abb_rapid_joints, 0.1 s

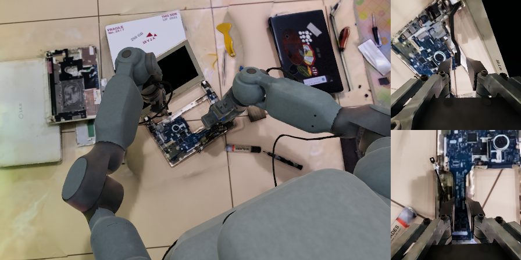R joints -49 60 -18 78 -24 -12 -58, 318 -75 25, -6 41 -91, 99 15 0, 18. L joints 19 -82 34 -45 -152 -8 -79, 427 29 62, -29 -12 -95, 89 -40 -22, 21. Camera 138 70 1356, 15 -7 -99, -44 -90 0
T_ROB_R: MoveAbsJ [-49.3,60.5,-17.6,77.6,-24.2,-11.6,-58.4], vmax, fine, tool0;
T_ROB_R: g_MoveTo 17.9;
T_ROB_L: MoveAbsJ [18.8,-81.9,33.9,-45.1,-151.7,-8.2,-78.6], vmax, fine, tool0;
T_ROB_L: g_MoveTo 21.2;

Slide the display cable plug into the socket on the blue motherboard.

T_ROB_R: MoveAbsJ [-49.6,60.7,-17.4,77.6,-23.9,-11.7,-58.0], vmax, fine, tool0;
T_ROB_R: g_MoveTo 0.0;
T_ROB_L: MoveAbsJ [19.5,-82.5,33.0,-44.3,-150.9,-7.8,-78.4], vmax, fine, tool0;
T_ROB_L: g_MoveTo 21.9;
